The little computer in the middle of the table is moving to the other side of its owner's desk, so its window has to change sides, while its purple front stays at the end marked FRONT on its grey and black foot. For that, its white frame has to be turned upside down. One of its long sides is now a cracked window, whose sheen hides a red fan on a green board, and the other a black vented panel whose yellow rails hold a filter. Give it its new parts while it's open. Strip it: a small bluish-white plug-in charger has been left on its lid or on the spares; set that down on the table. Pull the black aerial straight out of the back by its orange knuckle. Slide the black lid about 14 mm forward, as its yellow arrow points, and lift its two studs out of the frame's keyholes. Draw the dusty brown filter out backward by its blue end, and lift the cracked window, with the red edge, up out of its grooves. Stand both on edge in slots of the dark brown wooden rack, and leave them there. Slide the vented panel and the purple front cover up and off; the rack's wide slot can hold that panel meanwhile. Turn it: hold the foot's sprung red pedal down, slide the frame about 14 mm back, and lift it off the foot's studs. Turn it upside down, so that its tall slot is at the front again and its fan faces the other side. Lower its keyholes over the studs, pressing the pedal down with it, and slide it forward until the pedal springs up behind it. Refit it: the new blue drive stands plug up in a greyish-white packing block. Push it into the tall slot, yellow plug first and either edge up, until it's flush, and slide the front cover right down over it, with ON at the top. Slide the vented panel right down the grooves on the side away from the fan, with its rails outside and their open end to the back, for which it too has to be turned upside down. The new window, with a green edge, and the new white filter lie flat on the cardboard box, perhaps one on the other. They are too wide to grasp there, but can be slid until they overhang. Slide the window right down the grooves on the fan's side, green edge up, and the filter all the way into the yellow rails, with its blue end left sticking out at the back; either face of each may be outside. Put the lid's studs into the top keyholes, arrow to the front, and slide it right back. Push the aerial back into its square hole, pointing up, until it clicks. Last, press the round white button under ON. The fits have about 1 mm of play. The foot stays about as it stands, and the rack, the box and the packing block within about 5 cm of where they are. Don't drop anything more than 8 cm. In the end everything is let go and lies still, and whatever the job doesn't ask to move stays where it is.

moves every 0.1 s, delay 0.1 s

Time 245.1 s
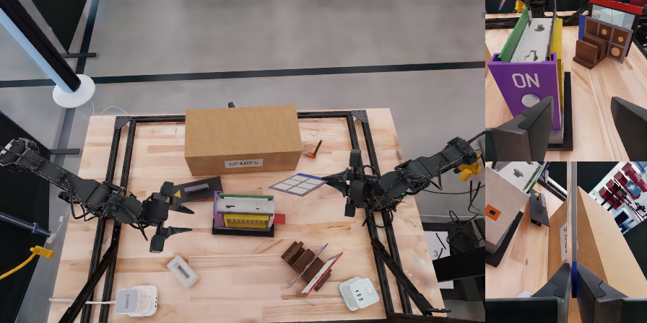C566 R556709329408532522498439579003 L461711301591542494494499400043

R504502488494494496498
R504502488494495495498
R505504488493496494498
R505504487493496493498
R505503487493496493498
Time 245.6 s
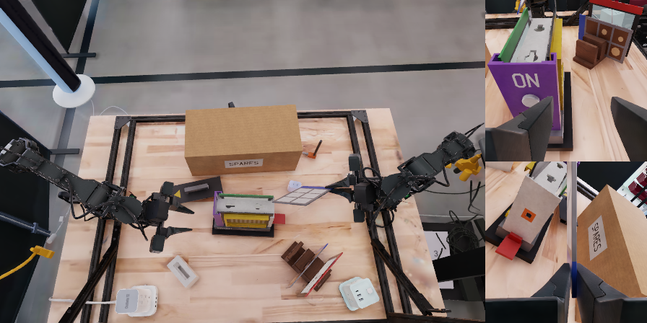C566 R558711323410542511486448584003 L461711301591542494494499400043

R505503487493496492498
R506504487492497491498
R506504487492498490498
R506504488492499490498
R505503488492500490498
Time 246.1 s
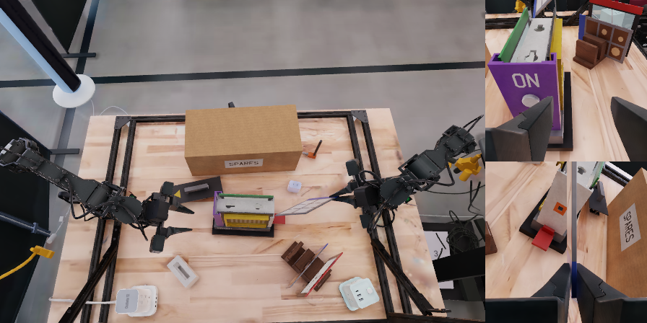C566 R561713317418557501475462589003 L461711301591542494494499400043

R505504487492501489498
R505504487493502488498
R504504487493503487498
R503504487493505487498
R503505488493506487498
